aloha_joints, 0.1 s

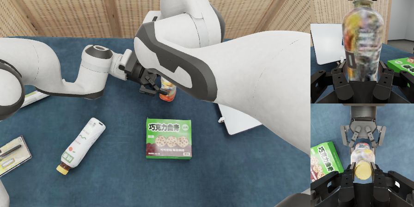R joints 5 12 17 -116 -4 127 -96, 546 -31 225, 0 0 -100, 97 -25 0, 28. L joints 29 61 -38 -99 -50 109 96, 546 -29 97, -27 -96 -9, -96 27 0, 58. Camera 147 -8 863, 38 3 -92, 8 -100 1
[0.505, 1.065, -0.665, -1.729, -0.871, 1.906, 1.668, 0.68, 0.095, 0.209, 0.303, -2.017, -0.076, 2.218, -1.670, 0.33]

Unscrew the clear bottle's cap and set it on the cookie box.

[0.505, 1.065, -0.665, -1.729, -0.871, 1.906, 1.668, 0.22, 0.066, 0.192, 0.327, -1.995, -0.072, 2.177, -1.933, 0.00]
